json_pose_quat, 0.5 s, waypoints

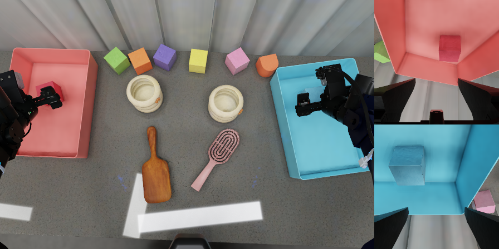R 545 -333 143, 55 12 -82, -19 98 2, 78. L 532 435 152, 66 11 -74, -28 95 -11, 78. Camera 308 6 855, 20 2 -98, 2 -100 -2
{"right": {"position": [0.545, -0.333, 0.143], "rotation": [0.294, -0.088, 0.951, 0.035], "gripper": 0.078}, "left": {"position": [0.532, 0.435, 0.152], "rotation": [0.359, -0.151, 0.921, 0.002], "gripper": 0.078}}

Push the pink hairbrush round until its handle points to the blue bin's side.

{"right": {"position": [0.496, -0.259, 0.139], "rotation": [0.223, -0.085, 0.971, 0.020]}, "left": {"position": [0.472, 0.372, 0.181], "rotation": [0.431, -0.125, 0.885, -0.124]}}
